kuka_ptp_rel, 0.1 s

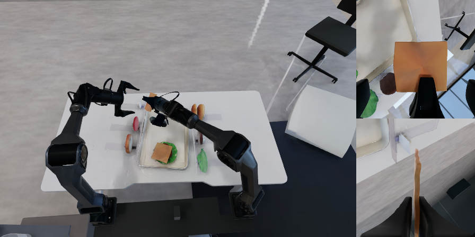R joints 46 116 -100 -24 29 -104, 428 83 215, 67 43 -61, 0 82 57, 5. L joints 2 101 -86 -51 66 -41, 417 169 241, 32 -69 -65, 74 -25 62, 99. Camera -128 -2 959, 53 -3 -85, -4 -100 1

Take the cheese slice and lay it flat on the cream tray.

R: PTP_REL {A1 -0.48, A2 0.21, A3 0.76, A4 1.18, A5 0.05, A6 1.34}
R: GRIP(0.0)
L: PTP_REL {A1 1.17, A2 -1.39, A3 1.08, A4 0.04, A5 -0.05, A6 0.55}
L: GRIP(99.8)
